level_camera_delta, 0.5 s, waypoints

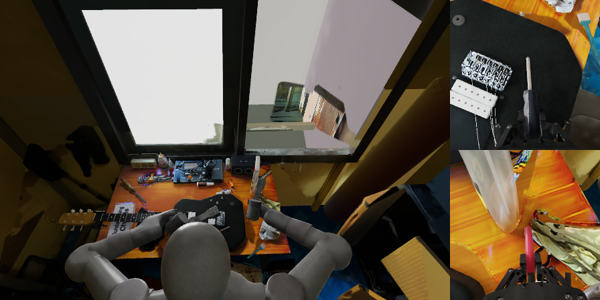R 178 1130 659, 18 77 61, 96 -1 -28, 11. L -63 1090 459, 54 82 19, 45 -9 -89, 20. Camera 1165, 0 73 69, 100 0 0

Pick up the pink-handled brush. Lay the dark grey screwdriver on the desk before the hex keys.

R487395501502492500489 L421468559504490503480
